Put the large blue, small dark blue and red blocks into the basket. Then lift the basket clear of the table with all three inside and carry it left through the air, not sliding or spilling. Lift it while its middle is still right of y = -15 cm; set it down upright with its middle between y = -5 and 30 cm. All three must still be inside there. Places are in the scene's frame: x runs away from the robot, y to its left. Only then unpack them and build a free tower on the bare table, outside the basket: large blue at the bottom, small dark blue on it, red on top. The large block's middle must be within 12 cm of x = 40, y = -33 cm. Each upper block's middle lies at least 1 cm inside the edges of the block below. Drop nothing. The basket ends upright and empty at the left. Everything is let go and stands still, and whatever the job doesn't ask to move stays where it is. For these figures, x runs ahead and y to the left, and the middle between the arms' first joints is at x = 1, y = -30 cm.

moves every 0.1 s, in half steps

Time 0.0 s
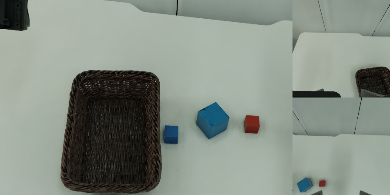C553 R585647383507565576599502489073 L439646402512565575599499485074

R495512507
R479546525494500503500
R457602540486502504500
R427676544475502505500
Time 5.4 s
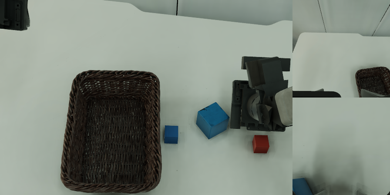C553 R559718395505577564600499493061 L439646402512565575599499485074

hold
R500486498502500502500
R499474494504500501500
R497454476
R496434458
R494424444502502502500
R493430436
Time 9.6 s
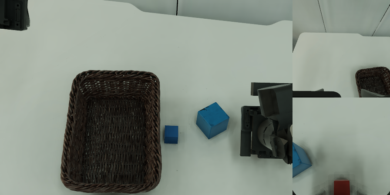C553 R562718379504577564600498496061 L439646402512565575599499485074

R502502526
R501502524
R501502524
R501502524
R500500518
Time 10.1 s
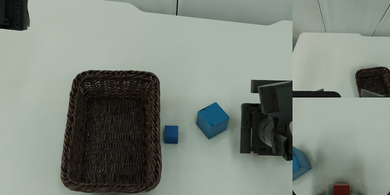C553 R562718381503577564600499496061 L439646402512565575599499485074

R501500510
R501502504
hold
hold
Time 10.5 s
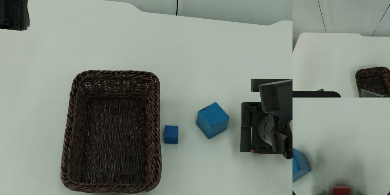C553 R562718382502577564600499497061 L439646402512565575599499485074

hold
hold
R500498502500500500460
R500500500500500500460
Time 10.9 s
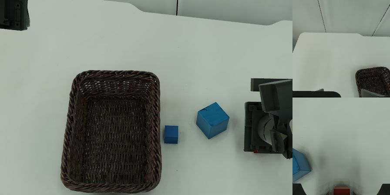C553 R562718382502576564600499497036 L439646402512565575599499485074

R500500500500500500460
R502502498498500500474
R502500498498502500475
R500500498498500500475
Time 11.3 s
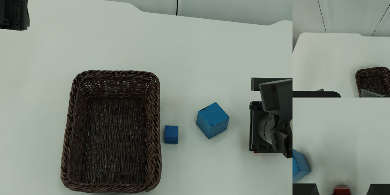C553 R562718382502576564600499497025 L439646402512565575599499485074

R500500498500500500476
R496476515508500503490
R492452529517500504490
R491424540521500505490
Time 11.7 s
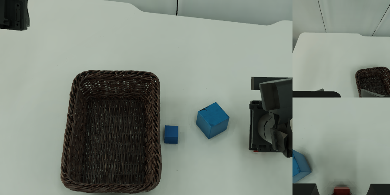C553 R562717383502576565600500497025 L439646402512565575599499485074

R488400548525500507490
R477394539519498506490
R467402523508494503490
R443426508500492500490
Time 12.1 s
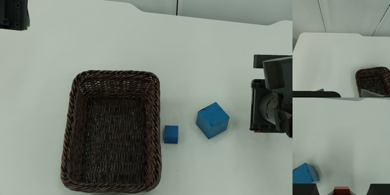C553 R559704387501574567600501498025 L439646402512565575599499485074

R418444503498488500490
R404458505500492502490
R409468510500500502490
R413476516
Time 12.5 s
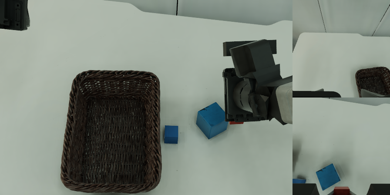C553 R544698388495576565600501507025 L439646402512565575599499485074

R417486515502506502490
R420486517502508502490
R418484517502508502490
R416482519504508501490
